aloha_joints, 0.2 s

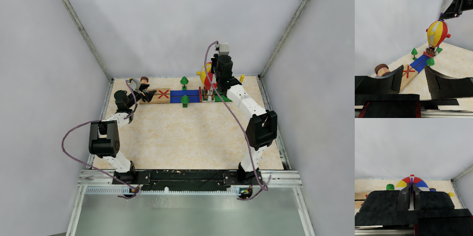R joints 19 105 95 2 18 2, 566 -168 319, 99 1 -15, 1 -100 0, 5. L joints 1 97 49 54 47 -5, 456 195 235, 70 -71 8, -71 -70 0, 61. Camera -156 12 972, 49 4 -87, 1 -100 -4
[0.020, 1.684, 0.862, 0.939, 0.818, -0.086, 0.68, 0.335, 1.836, 1.653, 0.042, 0.321, 0.028, 0.06]

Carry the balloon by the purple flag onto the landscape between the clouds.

[0.020, 1.684, 0.862, 0.939, 0.818, -0.086, 0.69, 0.335, 1.838, 1.643, 0.049, 0.321, 0.029, 0.00]
